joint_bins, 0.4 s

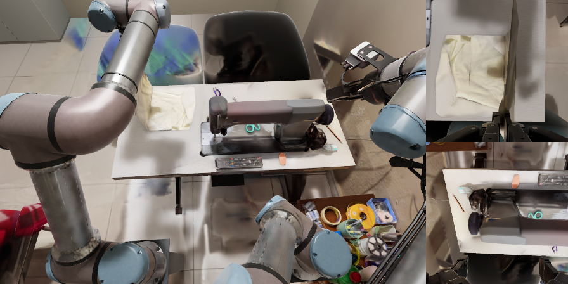R joints 45 -128 111 -95 -71 -40, 371 -336 425, 49 -2 -87, 0 100 -2, 88. L joints 81 -54 55 -89 -90 -8, 745 301 245, -2 0 -100, -1 100 0, 9. Camera 2 41 889, 48 -3 -88, -5 -100 0

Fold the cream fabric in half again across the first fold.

128 128 128 128 128 128 255 123 128 129 127 128 123 0
